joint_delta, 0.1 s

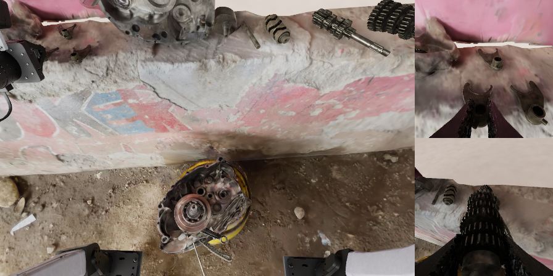R joints -25 96 132 -75 -46 -19, 380 -340 466, 79 43 -43, 39 -90 -18, 43. L joints 13 78 92 -42 9 3, 398 363 391, 88 3 -47, 5 -100 3, 16. Camera 57 3 705, 44 3 -90, 3 -100 -2

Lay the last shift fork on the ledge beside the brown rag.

R468533445691406486457 L494518479562466497497
